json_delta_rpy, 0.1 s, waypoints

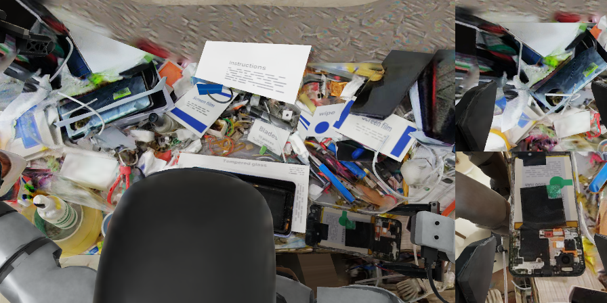R 132 -278 33, 14 71 -69, 99 -17 3, 80. L 365 281 235, 49 -22 -85, -36 -93 3, 80. Camera 9 -14 758, 35 1 -94, 3 -100 0

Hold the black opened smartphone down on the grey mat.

{"right": {"position": {"x": -0.3, "y": -0.4, "z": -2.0}, "rotation": {"roll": -0.3, "pitch": 0.1, "yaw": 0.5}}}
